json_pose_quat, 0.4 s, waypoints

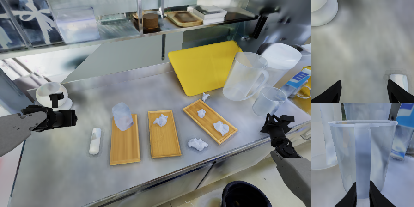R 616 -557 62, 96 -28 1, -28 -96 0, 16. L 589 416 140, 58 4 -81, 8 -100 1, 59. Base. Head -4 47. Camera 164 54 683, 68 -3 -74, -5 -100 0
{"right": {"position": [0.616, -0.557, 0.062], "rotation": [0.101, 0.698, -0.099, 0.702], "gripper": 0.016}, "left": {"position": [0.589, 0.416, 0.140], "rotation": [0.009, -0.951, -0.040, -0.307], "gripper": 0.059}, "base": [0.000, 0.000, 0.000], "head": [-0.066, 0.820]}

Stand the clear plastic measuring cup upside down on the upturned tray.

{"right": {"position": [0.603, -0.553, 0.091], "rotation": [0.101, 0.698, -0.100, 0.702], "gripper": 0.000}, "left": {"position": [0.588, 0.415, 0.139], "rotation": [0.005, -0.952, -0.039, -0.303], "gripper": 0.060}, "base": [0.000, 0.000, -0.001]}
